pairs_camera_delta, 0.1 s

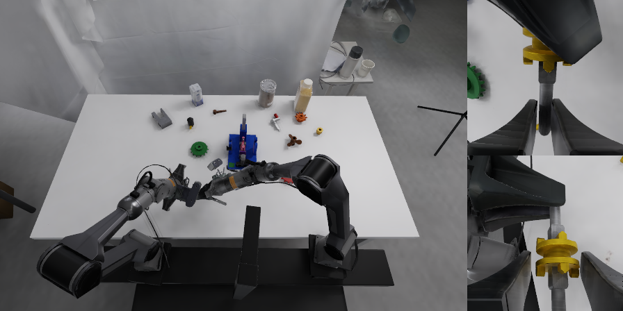R -125 136 898, -89 36 28, 25 -14 96, 42. L -182 111 899, 17 9 98, -36 93 -2, 10. Camera 927, 2 -52 -85

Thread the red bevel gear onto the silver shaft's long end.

R: position x=+13 y=-4 z=-5 rotation rx=-0.3 ry=-0.6 rz=+0.3 grip=-1 | L: grip=-10
